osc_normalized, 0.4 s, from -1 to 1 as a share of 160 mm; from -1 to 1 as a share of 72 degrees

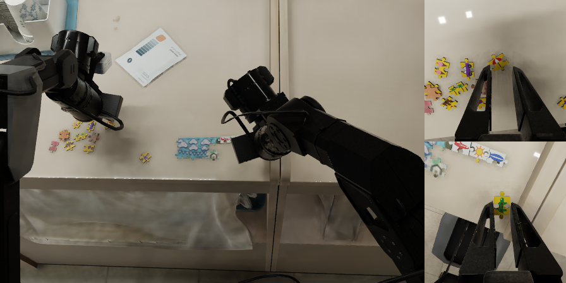R 404 5 52, 31 18 -93, 38 -92 -6, 13. L 470 302 35, 21 -3 -98, -16 -99 0, 18. Camera 18 -7 862, 44 11 -89, 7 -99 -8

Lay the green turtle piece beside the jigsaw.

[-0.099, 0.132, -0.161, 0.022, -0.001, -0.036, 0.81, -0.018, 0.135, -0.071, 0.001, 0.001, 0.007, 0.62]
